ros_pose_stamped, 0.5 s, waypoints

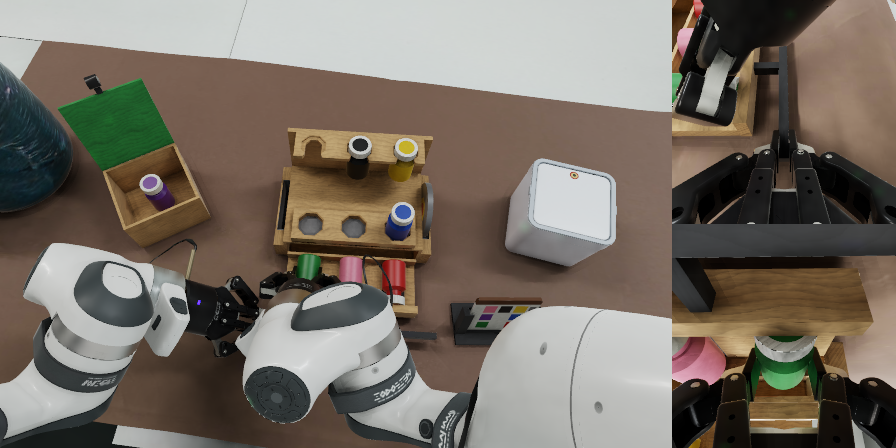R 419 95 45, 63 4 -77, -6 100 1, 42. L 321 150 39, 4 -74 -67, -100 -6 0, 11. Camera 181 24 777, 42 4 -91, 13 -99 1
right_pose: {position: {x: 0.4194, y: 0.0954, z: 0.0450}, orientation: {x: -0.027, y: 0.941, z: 0.013, w: 0.337}}
right_gripper: {position: 0.0415}
left_pose: {position: {x: 0.3214, y: 0.1496, z: 0.0388}, orientation: {x: 0.664, y: -0.627, z: 0.295, w: 0.279}}
left_gripper: {position: 0.0114}

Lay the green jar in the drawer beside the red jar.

right_pose: {position: {x: 0.4167, y: 0.0963, z: 0.0459}, orientation: {x: -0.027, y: 0.941, z: 0.013, w: 0.336}}
right_gripper: {position: 0.0631}
left_pose: {position: {x: 0.3213, y: 0.1502, z: 0.0386}, orientation: {x: 0.664, y: -0.628, z: 0.295, w: 0.279}}
left_gripper: {position: 0.0000}
